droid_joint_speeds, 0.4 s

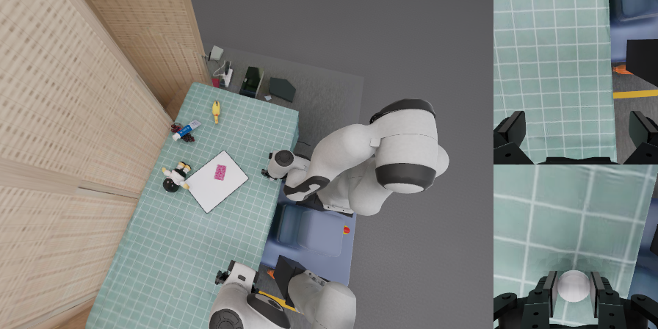R joints 10 1 -3 -170 4 172 37, 320 -213 36, 1 1 -100, -98 -20 -1, 27. L joints -1 -41 0 -155 -1 113 46, 322 247 296, -3 -1 -100, -100 2 3, 85. Camera 368 44 1076, 10 -25 -96, -93 -36 0

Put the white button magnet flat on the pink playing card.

[0.05, 0.19, 0.00, 0.34, -0.04, -0.15, 0.09, 1.00, 0.00, 0.00, 0.00, 0.00, 0.00, 0.00, 0.00, 0.00]
